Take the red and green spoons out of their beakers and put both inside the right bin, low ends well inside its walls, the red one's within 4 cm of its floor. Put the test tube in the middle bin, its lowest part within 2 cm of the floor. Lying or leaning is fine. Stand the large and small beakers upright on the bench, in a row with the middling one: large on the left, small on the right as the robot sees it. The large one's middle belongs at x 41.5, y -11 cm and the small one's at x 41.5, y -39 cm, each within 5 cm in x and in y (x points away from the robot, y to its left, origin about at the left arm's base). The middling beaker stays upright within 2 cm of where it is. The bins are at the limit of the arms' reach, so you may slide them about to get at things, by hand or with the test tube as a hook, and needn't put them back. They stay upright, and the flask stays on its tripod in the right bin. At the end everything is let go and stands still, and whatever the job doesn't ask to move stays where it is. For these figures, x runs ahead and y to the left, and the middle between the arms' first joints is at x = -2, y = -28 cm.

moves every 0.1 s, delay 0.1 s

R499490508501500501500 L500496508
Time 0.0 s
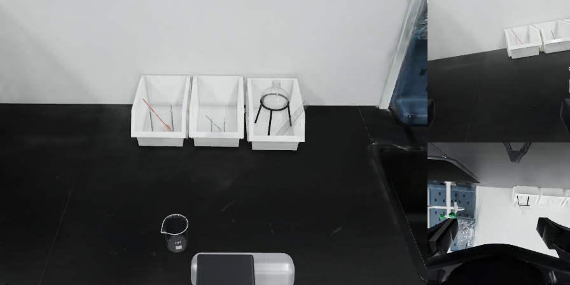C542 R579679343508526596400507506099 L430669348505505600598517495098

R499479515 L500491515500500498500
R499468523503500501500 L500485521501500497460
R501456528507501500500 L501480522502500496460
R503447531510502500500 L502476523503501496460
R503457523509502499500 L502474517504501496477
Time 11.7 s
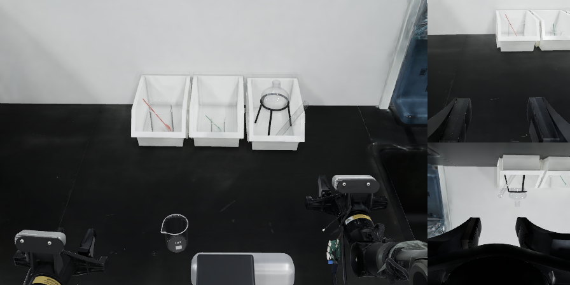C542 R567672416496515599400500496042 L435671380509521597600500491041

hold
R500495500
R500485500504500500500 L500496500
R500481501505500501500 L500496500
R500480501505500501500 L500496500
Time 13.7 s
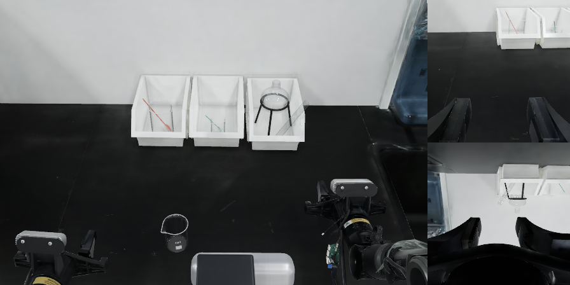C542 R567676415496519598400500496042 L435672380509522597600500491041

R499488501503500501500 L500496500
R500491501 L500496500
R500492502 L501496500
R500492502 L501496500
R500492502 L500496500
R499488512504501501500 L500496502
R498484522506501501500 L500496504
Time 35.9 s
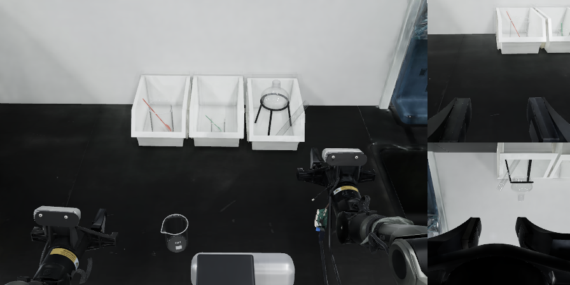C542 R566668433498509600400500498042 L437675396509522597600500491041

L500499502
L500498500
L500497500
L499498500
L500498500
L500498500
L500498500
L500498500
L500498500
L500498500
L500498500
L500498500
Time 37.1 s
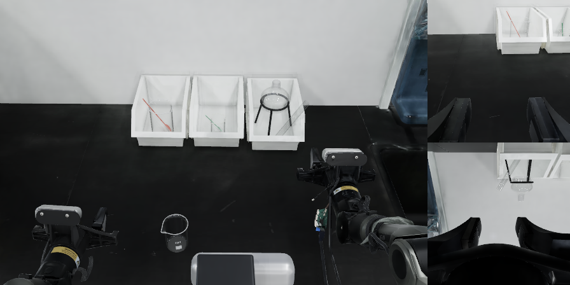C542 R566668433498509600400500498042 L437675397509522597600500491041

hold
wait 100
L501496510501500500500
L502493520503500500500
L504491532504499500500
L505493539504499500500
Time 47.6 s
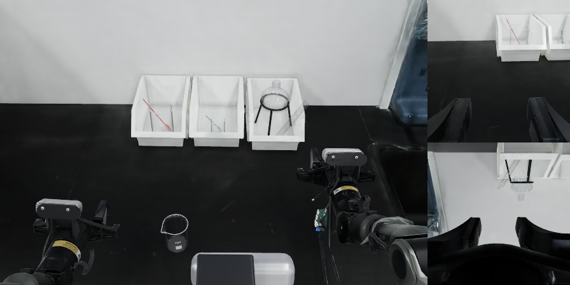C542 R566668433498509600400500498042 L437673401509518598600500491041

L503494533503499500500
L503495534503499500500
L503495537503499499500
L504496537503498499500
L503499534
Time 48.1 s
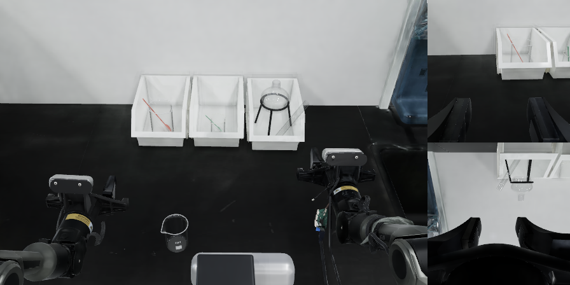C542 R566668433498509600400500498042 L439670417508513599600500492041

L502501528
L501502524500500500500
L501502519
L500501515
L499501512
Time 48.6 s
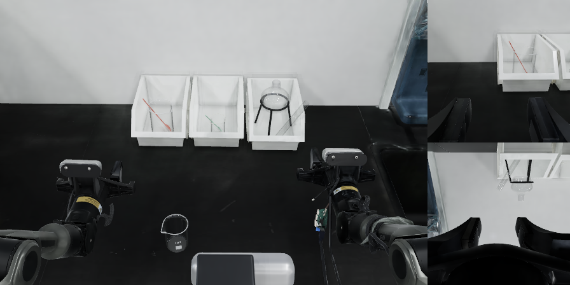C542 R566668433498509600400500498042 L440671427506511599600500493041

L499501510
L499501508
L499500508
L500499508
L499498508500500500500
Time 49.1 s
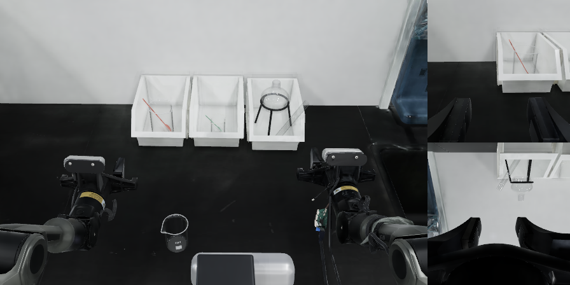C542 R566668433498509600400500498042 L441673432507511599600500493041

L499497505
L499497502
L499496500
L499495500
L499495500
L499495500
L498495500
L498495499
L498495499
L499495499
L499495499
L499495499
L498495499
R499502511 L499496512
R498504523 L500497525501500500500
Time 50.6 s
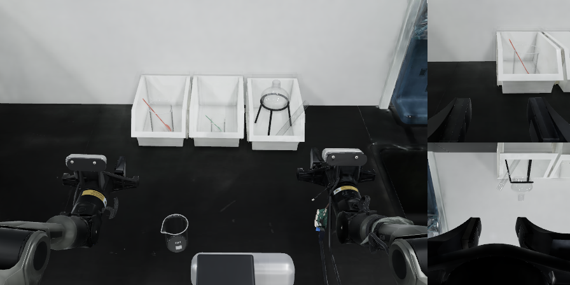C542 R566667433498508600400500498042 L441673434507512599600500493041

R496508534 L501498537
R495513538499501499500 L501500541501499500500
R495515538 L501499541
R495513539 L501497541501499500500
R494510539 L501495542502499500500
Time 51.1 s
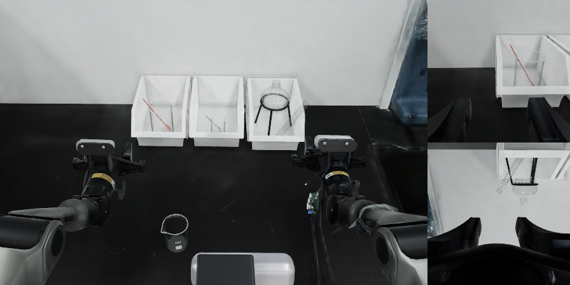C542 R564670447499507600400500499042 L443676450506510599600500494041

R494508540 L501493543
R496504527 L500491529
R496503527500501500500 L500489528501499500500
R495502531 L501486533502498500500
R494501537 L501484540503498500500
